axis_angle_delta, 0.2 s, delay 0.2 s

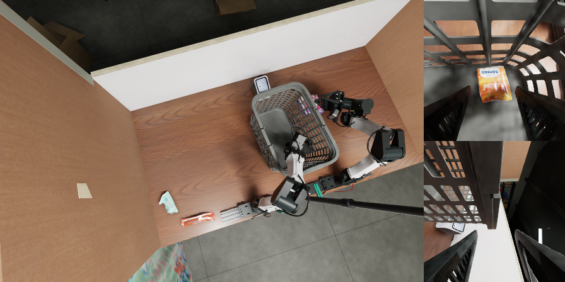R 431 -184 276, 43 90 8, -3 -8 100, 57. L 224 -66 74, -4 -56 -83, -100 2 3, 74. Camera 183 463 1190, 21 -7 -97, -29 -96 0

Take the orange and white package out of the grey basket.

right position: 0.0 0.0 0.0; gripper: 5.8
left position: -0.2 -0.7 -2.9; rotation: 0.22 0.78 0.58 1.8
